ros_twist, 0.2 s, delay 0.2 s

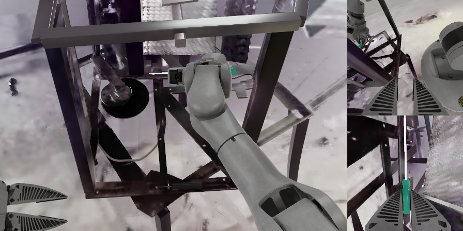R 766 -104 599, 67 -14 -73, 74 1 68, 18. L 364 240 661, 24 -70 -68, -96 -5 -29, 39. Camera 52 17 1448, 56 -1 -83, -2 -100 0

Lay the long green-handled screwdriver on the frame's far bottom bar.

right_twist: {linear: {x: 0.007, y: 0.000, z: -0.024}, angular: {x: 0.00, y: 0.00, z: 0.00}}
right_gripper: {position: 0.002}
left_twist: {linear: {x: 0.000, y: 0.000, z: 0.000}, angular: {x: 0.00, y: 0.00, z: 0.00}}
left_gripper: {position: 0.040}
